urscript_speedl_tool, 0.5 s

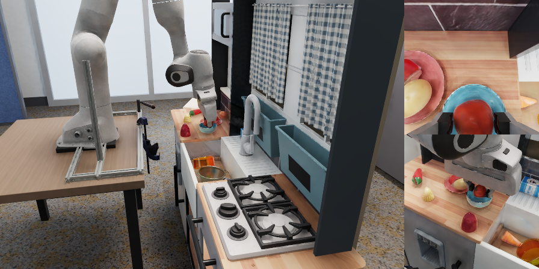R 20 451 1214, 12 99 2, 20 0 -98, 41. Camera 494, 0 39 92, 100 1 0

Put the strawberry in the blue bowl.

speedl(in_tool([-0.035, -0.042, -0.139, 0.00, -0.05, 0.00]), a=5)
rq_move(104)
